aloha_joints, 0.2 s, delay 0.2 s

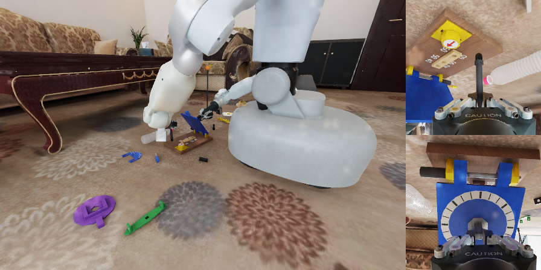R joints -49 84 28 50 163 -28 71, 424 3 127, 18 92 -35, -98 18 -4, 14. L joints 36 -40 36 -63 138 21 -31, 466 199 139, 47 -72 -50, 84 54 1, 12. Camera -126 840 474, 47 -78 -41, -86 -52 0
[0.631, -0.690, 0.629, -1.106, 2.407, 0.365, -0.535, 0.12, -0.847, 1.472, 0.497, 0.865, 2.850, -0.493, 1.242, 0.14]

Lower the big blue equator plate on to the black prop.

[0.668, -0.649, 0.635, -1.251, 2.430, 0.314, -0.434, 0.00, -0.847, 1.472, 0.498, 0.865, 2.850, -0.493, 1.243, 0.00]
